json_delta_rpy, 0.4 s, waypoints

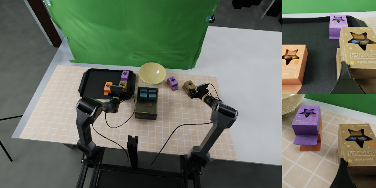R 494 -343 70, 80 42 -43, 47 -88 0, 45. L 425 185 80, 90 -7 -43, -8 -100 -1, 44. Camera -170 11 982, 54 3 -84, 8 -100 2

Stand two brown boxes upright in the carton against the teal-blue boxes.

{"right": {"position": {"x": 0.0, "y": 0.0, "z": 16.0}, "rotation": {"roll": 0.2, "pitch": -0.4, "yaw": -0.2}, "grip": 0.43}, "left": {"position": {"x": 0.0, "y": 0.0, "z": 10.0}, "rotation": {"roll": -0.4, "pitch": 0.3, "yaw": 0.3}, "grip": 0.41}}
